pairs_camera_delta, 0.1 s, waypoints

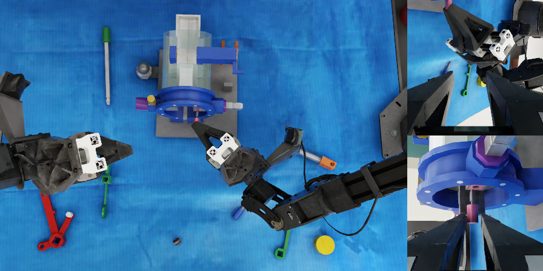R -5 -13 717, -65 -69 31, 21 24 95, 9. L -120 22 568, 73 -18 66, 63 -19 -75, 22. Camera 809, 2 -21 -98

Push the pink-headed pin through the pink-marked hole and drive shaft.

R: position x=+0 y=+0 z=+4 rotation rx=+0.2 ry=+0.2 rz=-0.1 grip=-9 | L: position x=+0 y=+0 z=-1 rotation rx=-0.1 ry=+0.1 rz=+0.3 grip=-1
